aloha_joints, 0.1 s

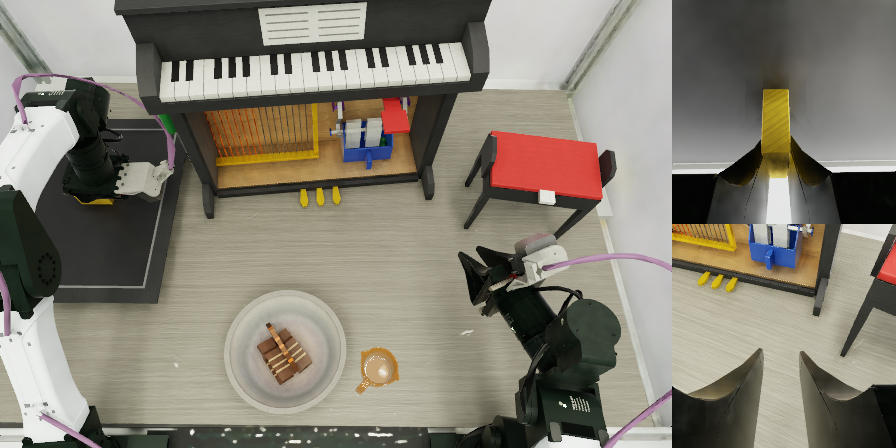R joints -9 32 14 10 -32 -4, 272 -258 179, 91 40 -11, 40 -92 0, 30. L joints 4 131 111 -70 -9 95, 439 401 55, -3 17 -99, -100 2 3, 14. Camera 12 -44 826, 43 -2 -90, 0 -100 2
[0.076, 2.287, 1.933, -1.224, -0.162, 1.666, 0.16, -0.157, 0.556, 0.252, 0.176, -0.562, -0.073, 0.34]

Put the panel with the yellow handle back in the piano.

[0.077, 2.258, 1.949, -1.232, -0.184, 1.660, 0.00, -0.154, 0.547, 0.252, 0.179, -0.558, -0.074, 0.34]
